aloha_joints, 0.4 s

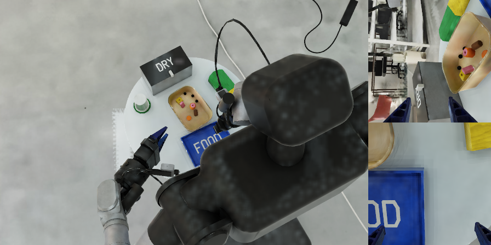R joints -19 -21 49 -114 -17 99 -30, 214 -76 74, 12 1 -99, 0 -100 -1, 89. L joints 13 48 -19 -95 -41 -45 107, 274 155 169, 42 -86 -29, -32 16 -94, 39. Camera -32 246 1377, 25 -13 -96, -47 -89 0
[0.229, 0.845, -0.326, -1.662, -0.721, -0.786, 1.871, 0.38, -0.331, -0.369, 0.859, -1.989, -0.295, 1.735, -0.528, 0.86]

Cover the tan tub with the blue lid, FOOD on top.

[0.229, 0.846, -0.326, -1.662, -0.721, -0.786, 1.871, 0.39, -0.416, -0.363, 0.886, -1.905, -0.428, 1.750, -0.462, 0.88]
